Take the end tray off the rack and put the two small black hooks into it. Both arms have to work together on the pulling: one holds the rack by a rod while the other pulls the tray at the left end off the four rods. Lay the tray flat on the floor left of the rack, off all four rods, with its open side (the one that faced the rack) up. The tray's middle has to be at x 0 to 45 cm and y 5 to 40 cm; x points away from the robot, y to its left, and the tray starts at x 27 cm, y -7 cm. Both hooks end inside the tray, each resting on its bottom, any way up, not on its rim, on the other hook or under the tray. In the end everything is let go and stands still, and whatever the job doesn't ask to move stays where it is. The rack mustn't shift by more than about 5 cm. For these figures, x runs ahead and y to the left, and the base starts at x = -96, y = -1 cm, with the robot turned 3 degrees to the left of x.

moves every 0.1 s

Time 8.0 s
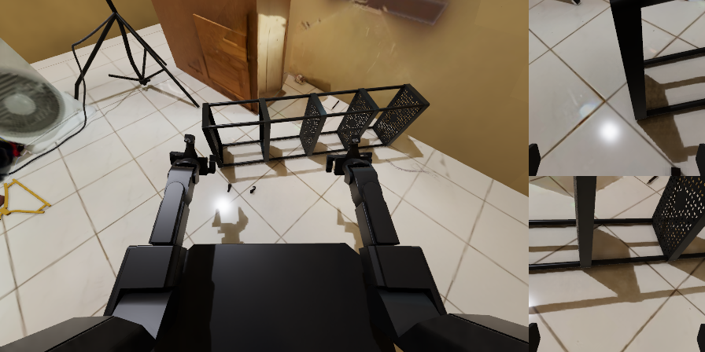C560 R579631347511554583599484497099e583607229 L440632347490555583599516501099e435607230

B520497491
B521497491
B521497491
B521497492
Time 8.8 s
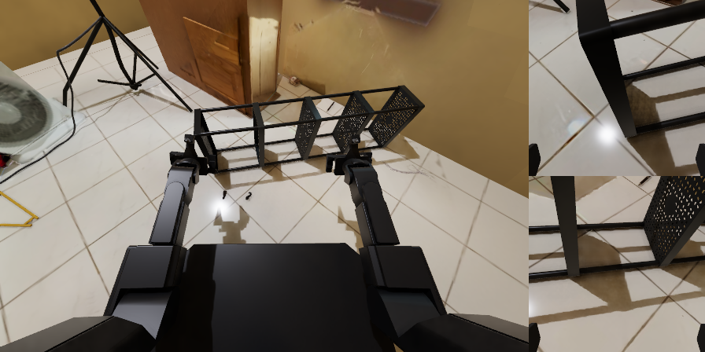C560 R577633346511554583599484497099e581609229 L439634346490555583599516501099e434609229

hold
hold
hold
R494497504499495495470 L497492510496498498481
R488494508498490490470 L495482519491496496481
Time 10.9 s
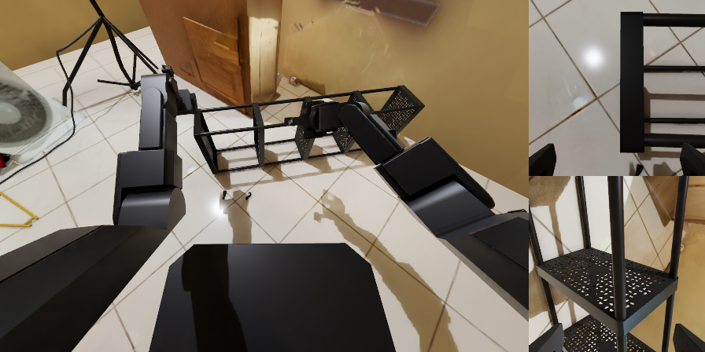C560 R539612369486571569490430571069e597578281 L429608373489587549598501520079e434591275

R495500504499496496500 L504499502
R497501502 L503498502
R498501501 L501498501
R499501501
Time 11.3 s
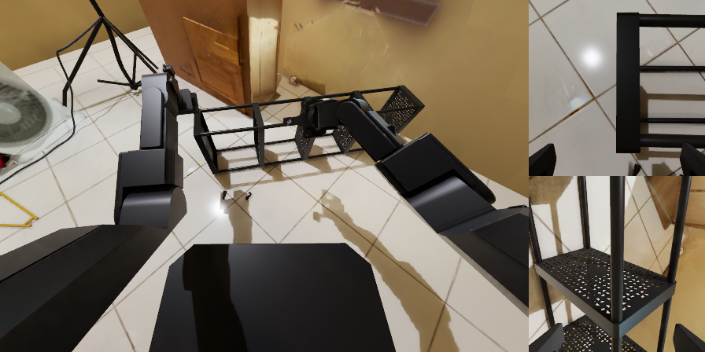C560 R538612370486572568487431571069e597576282 L430608374490587549598501519079e434591275

R499501501
R498501501
R498501501
R498501502
R498501501
R498501502
R498500502
R498500501
R498500501
R498500501
R498500502
R498500502
R498500501
R499499501
R499499502
R499499502
R499499502
hold
R499499501
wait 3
R499508500e499508500 L500507500e500507501
R499515500e499515500 L500514500e500514501
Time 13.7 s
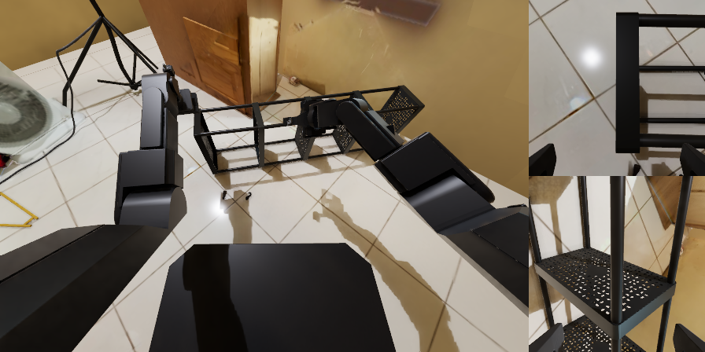C560 R538612370486572568486430571069e597576283 L430608374490587549598500519079e434591275

R499521500e499521500 L500521500e500521501
R500527500e500527500 L500526501e500526501
R500531500e500531500 L500531500e500530501
R500529500e500529500 L500528500e500528501
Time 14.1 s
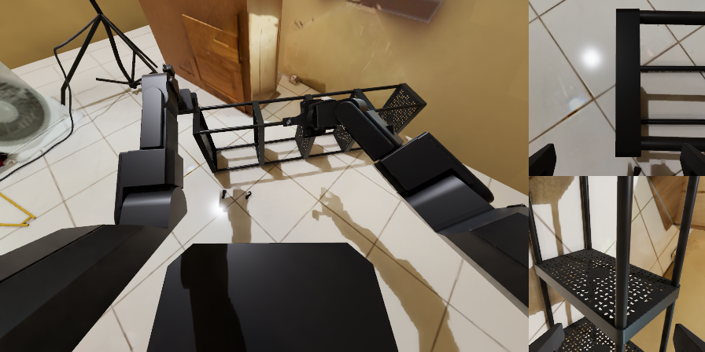C560 R537610373486572568486430570069e596573285 L430605376490586549598500520079e434588277

R500527499e500526500 L500526500e500526501
R500524499e501524500 L500524500e500524501
R500522499e501522500 L500522500e500522501
R500520499e501520500 L499520500e500520501
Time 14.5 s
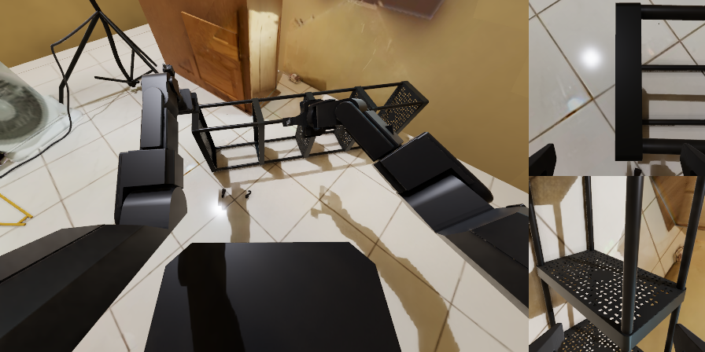C560 R535611371486572568486430570069e594574283 L428606374490586549598500519079e432589275

R500518500e501518500 L500518500e500518501
R500516500e501516500 L500516500e500516501
R501514500e501514500 L500514500e500514501
R501512500e501512500 L500512500e500512501
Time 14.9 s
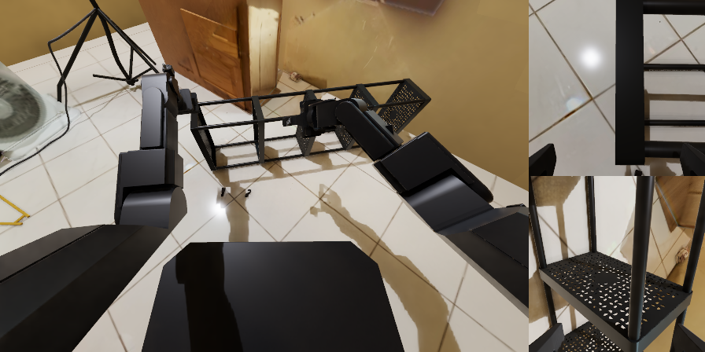C560 R537610373486572568486430570069e596574286 L430605377490586549598500519079e434589278

R501510500e501510500 L500510500e500510501
R502509499e501509500 L500508499e500508501
R500508499e501508500 L499508500e499507501
R501507499e501508500 L500507500e499507501
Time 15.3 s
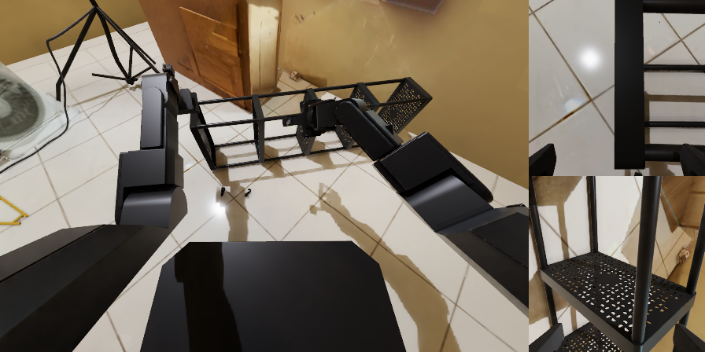C560 R539610370486572568486430570069e597574282 L432605374491586550598500519079e436589275

R501506499e501507500 L500508499e499507501
R500508499e501508500 L499507500e499507501
R500507499e501508500 L499507499e499507501
R501506500e501507500 L500507499e499507501
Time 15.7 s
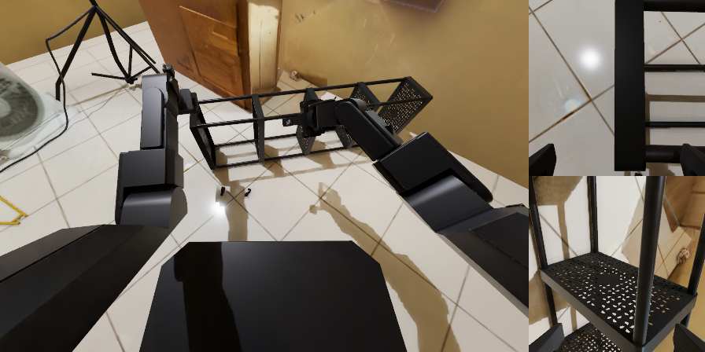C560 R539610370487572568486430570069e597574282 L432605374491586550598500519079e436589275

R500506499e501507500 L500507499e499507501
R500507499e501507499 L499506500e499507501
R501505499e501506499 L499505499e499505501
R501504499e501504500 L500504499e499504501
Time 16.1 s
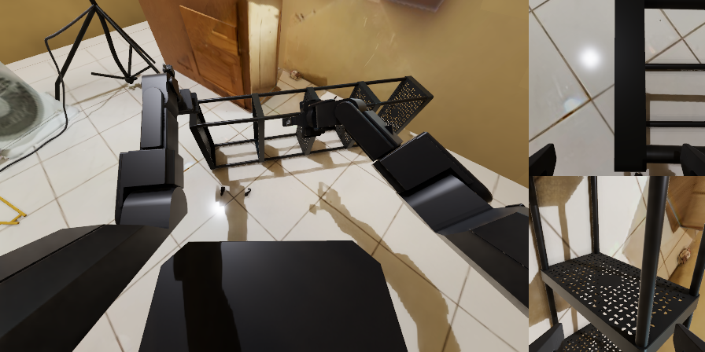C560 R539610370487572568486430570069e597574282 L432605374491586550598500519079e436589275

R501503499e501504500 L500503499e499504501
R501503499 L499504499
R501503499 L499504499
R501503499 L499504499
R501503499 L500503499
R501503499 L500504499
R501503499 L500504499
R501504499 L500504499
R500503499 L500504499
R500502499 L500504499
L500503499
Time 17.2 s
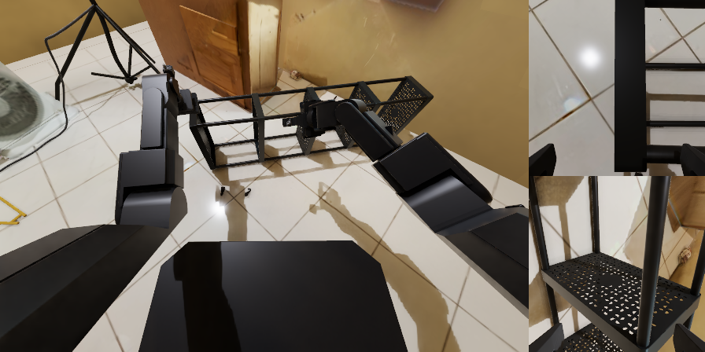C560 R539611369487572568486431571069e597574282 L432606374491586549598500519079e436588275

L500502499
L499502499
L499502499
L499502499
L499502499
L499502499
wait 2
R501503512 L500507509
R501504524 L501512518
R505507534 L502517525
R505503537501502498500 L504512527
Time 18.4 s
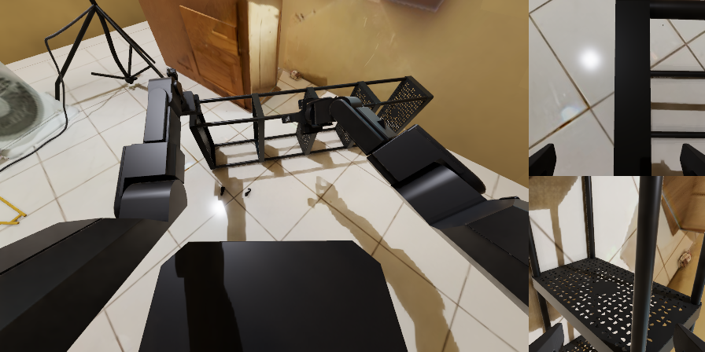C560 R539613378485571568487430570069e594571286 L431611380490586550598500520079e436585278

R506505529500502498500 L505511522
R505510521 L504513515
R505509518 L503514512
R504507516 L503512511
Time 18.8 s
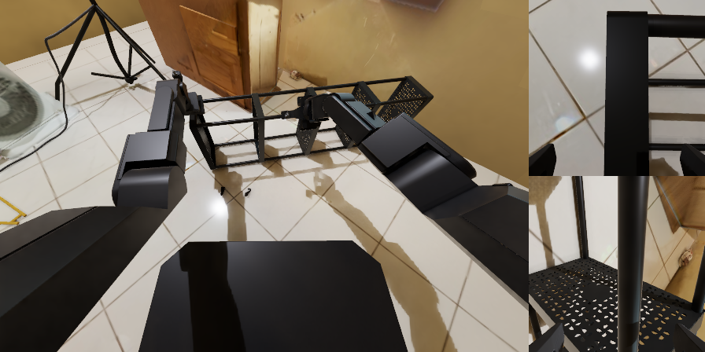C560 R539617385486572568488431571069e589568291 L431617386490586549598500520079e436581283

R502504514 L503507510
R503501510 L503501507
R503501508 L503501506
R502500509 L503502507
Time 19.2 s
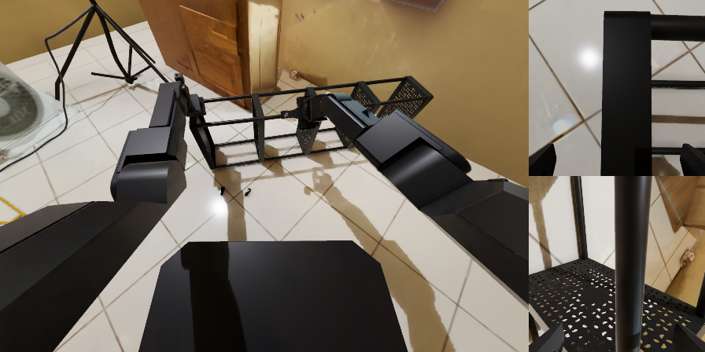C560 R540619387486572568488431571069e586566293 L431619387490587549598500520079e436579285

R500501509 L503503507
R500501509 L503501507
R502499508 L503500506
R503498507 L503499506
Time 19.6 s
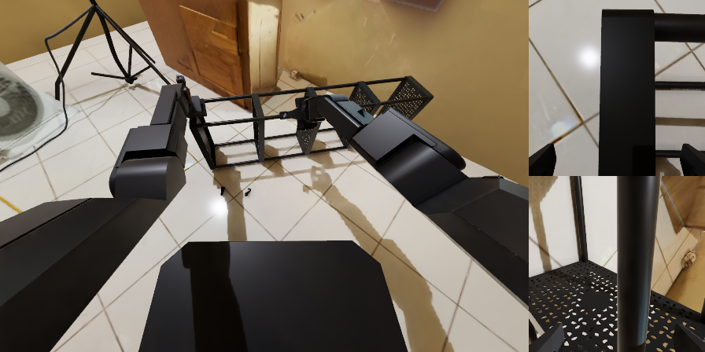C560 R539621389486572568488431571069e584566294 L431622388490587548598500520079e436577287

R502497507 L502498505
R501496506501500499460 L502496505500501501460
R501495505501500499460 L502495505501501501460
R502494505501500499460 L503494505501501501460
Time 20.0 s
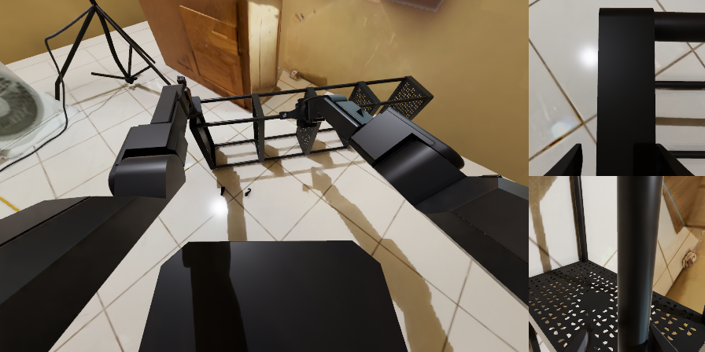C560 R539621389486572568488431571027e584566294 L431622389490587548598500519037e436576287

R502494505501500499465 L502494504501501500460
R503496504500500499481 L501494504501500500471
R503498503500500499485 L500494504501500500473
R503497504500500499485 L501494504501500500473
R503497503501500499485 L500494504501500500474
R503497503 L501494504
R503498503 L500494504
R503498503 L500494504
R503498503 L500494504
R503498503 L500494504
R503498503 L500494504
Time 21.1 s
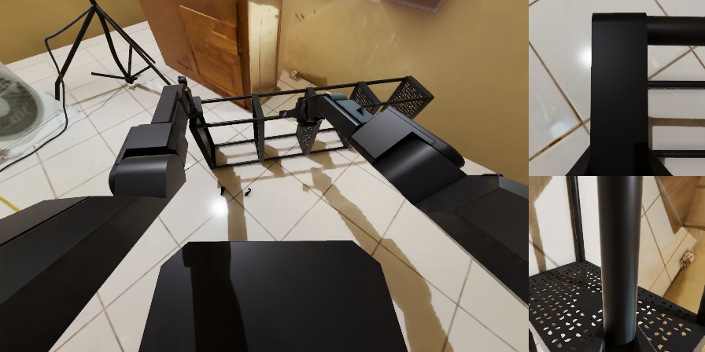C560 R539621390486572568488431571016e584565295 L432622389490587548598500519027e437576287

R503498502 L500494504
R502498502 L500494504
R502498502 L500495504
R502498502 L500495503
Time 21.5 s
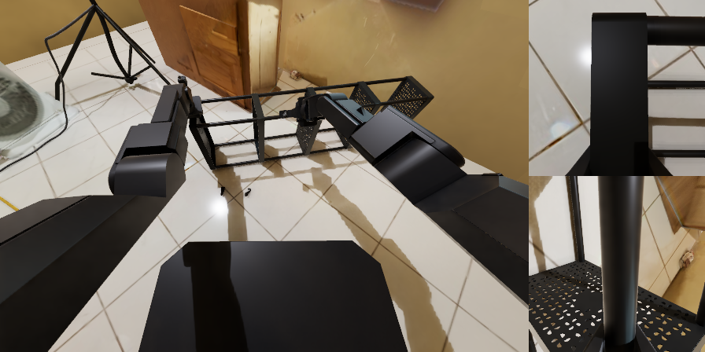C560 R539621390486572568488431571016e583565295 L432622389491587548598500519027e436576288

R502498502 L500495503
R502498502 L500496503
R502499501 L500497502
R501498501 L500497502
L500497502
L500498502
R500498501 L500498502
L500497502
R499498501 L500496502
L500497502
R499498501 L500498502
L500498502
L500497502
R499498501 L500496502
L500497502
L500497502
L500498502
L497498501
L494498500
L489498499
L485499498
L480499497
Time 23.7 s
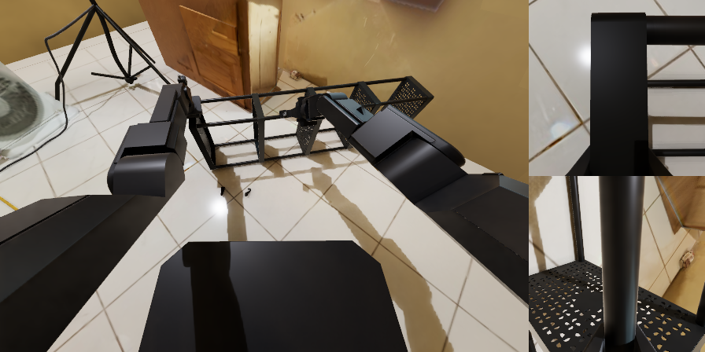C560 R539620390486572568487431571016e583565295 L431622389492588547599500517027e436576288

L476499496
L470498495
L466498494501497502490
R502501500 L467498494501497502490
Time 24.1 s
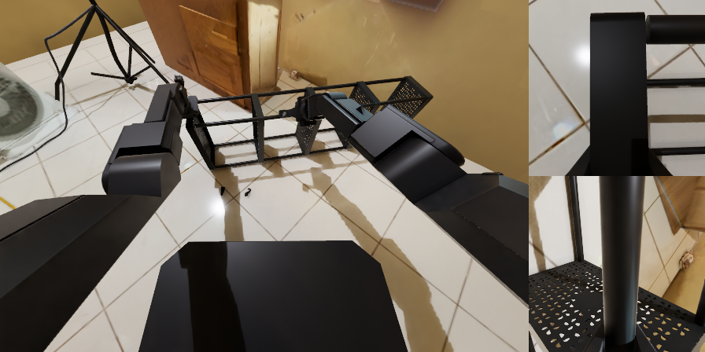C560 R538620390486572568487431571016e583565295 L428622389493588548599499516027e434575287

R502502500 L468498494501497502490
R502501500 L475500494
R502502500 L483502494
R502502500 L484502495
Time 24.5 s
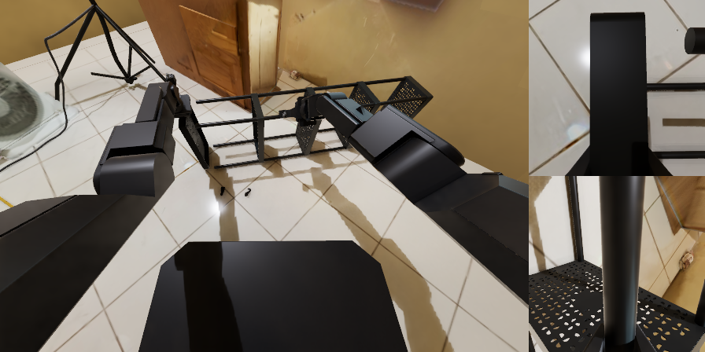C560 R538620390486572568487431571016e583565295 L422620388491587548599500517027e431575287

R502501500 L482502495
R502501500 L481502494
R502501500 L482502494
R502501500 L485503494
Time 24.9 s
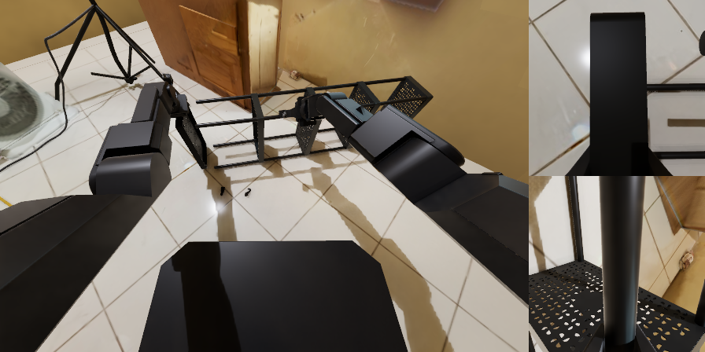C560 R538620390486572568487431571016e583565295 L420620388491587548598500517027e429575286

R502501500 L487503495
R502501500 L489503495
R502501500 L489503495
R502501500 L489503495
R502502500 L489503495
R502501500 L489503496
R501502500 L489503496
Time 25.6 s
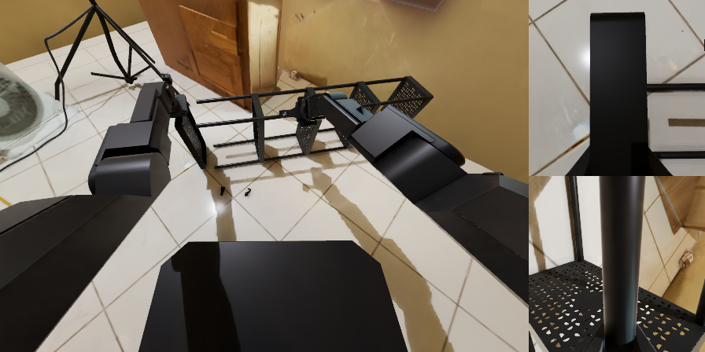C560 R539620390486572568487431571016e583564295 L419620388491587548598500517027e429575286

L489504495
L489504495
L489504495
L489504495
L489504495
L491503496
L496504496
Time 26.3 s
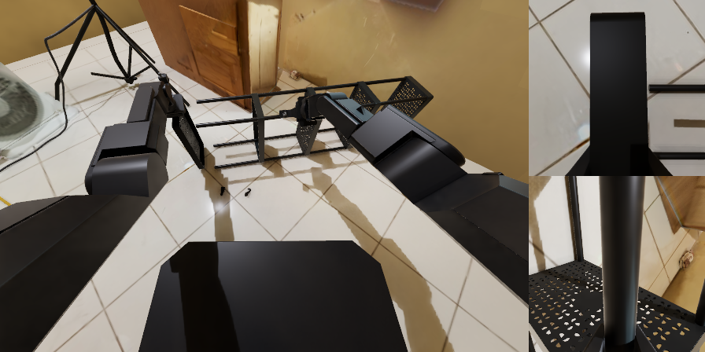C560 R539620390486572568487431571016e583564295 L417619387490587548598501519027e428575286

L499504497
L500504498
L500502499
L500502499
L500502499
L500502499
L500502499
L500502499
L500502499
hold
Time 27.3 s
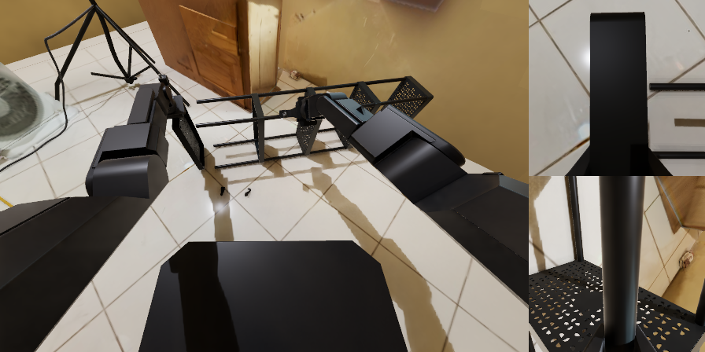C560 R539620390486572568487431571016e583564295 L417620387490587548598501519027e428575285

hold
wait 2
R500500500500500500540 L489499494501497496490
R500501500499500500540 L478497487502494492490
R500501499499500500538 L465497481503491492490
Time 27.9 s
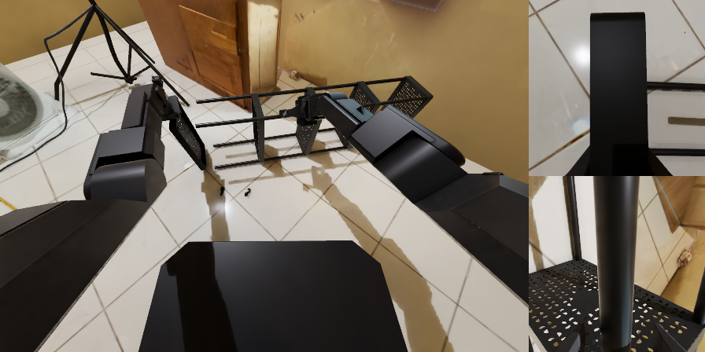C560 R539620391487572569487430570049e583564295 L413620384495587549597492523027e426578282

R499501499499500500517 L463497479503490491490
R499502498 L471497482503492491490
R499501497 L473498481504492492490
R499500496 L472500478505491491490
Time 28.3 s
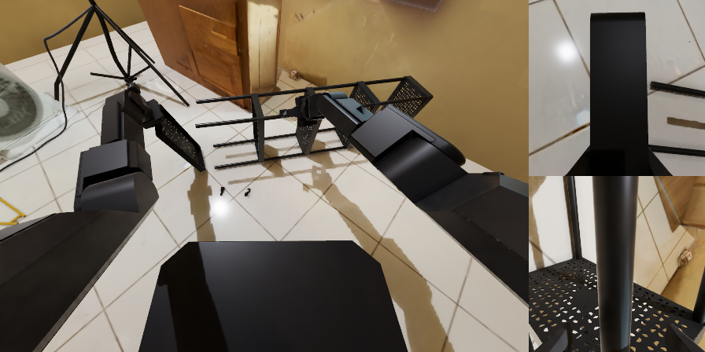C560 R539620391487572568487430571058e584564295 L402619376502585553591477534027e422583274

R499499496 L471503477504491491490
R500494493 L471506474503491492490
R501491489 L474504474505491492490
R500488488 L476505474505492492490
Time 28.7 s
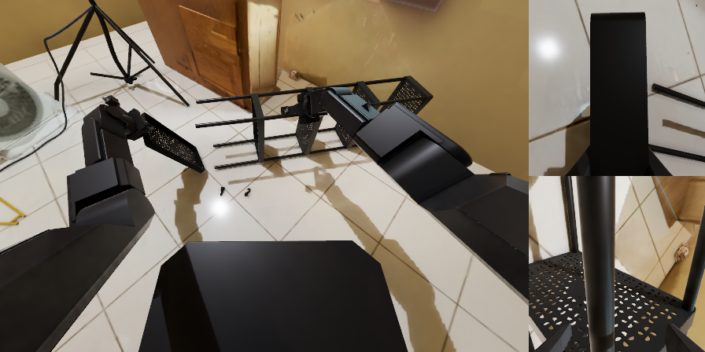C560 R541615390489571569486430570058e586564294 L392621366506581559583463542027e420588265

R498490483 L476509471504492492490
R497490479 L477510471505491492490
R497487479 L478510470505491492490
R498485481 L481513468505492492490
